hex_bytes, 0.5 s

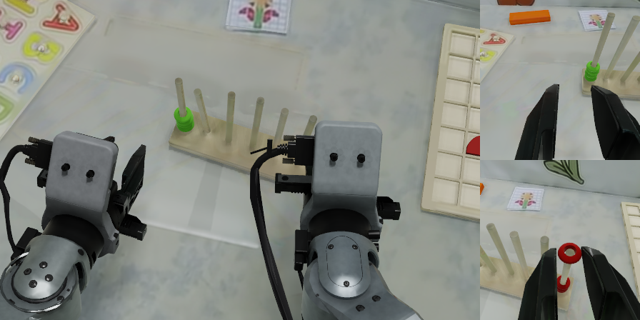R 86 595 243, 6 42 90, 100 -1 -7, 18. L -108 623 243, 27 42 87, 95 1 -30, 26. Camera 711, 0 94 35, 100 0 0

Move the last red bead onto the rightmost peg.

7B87FB81E8107FD7FF98E800800800800800800B08
